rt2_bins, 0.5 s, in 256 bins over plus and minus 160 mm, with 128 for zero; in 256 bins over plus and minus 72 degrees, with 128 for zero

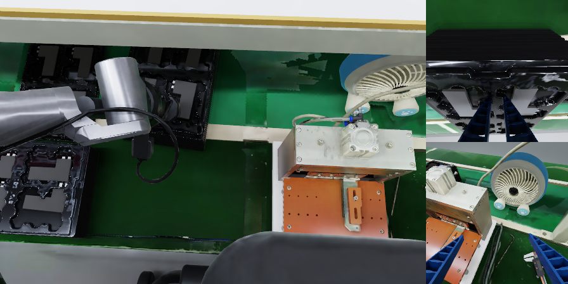R 243 -412 265, 77 31 -57, 36 -93 -1, 101. L 445 184 122, 32 -3 -95, 8 100 -1, 17. Camera 143 38 882, 28 2 -96, 5 -100 0

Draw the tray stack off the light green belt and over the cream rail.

0 128 128 128 128 128 128 0 113 125 128 128 128 129 255
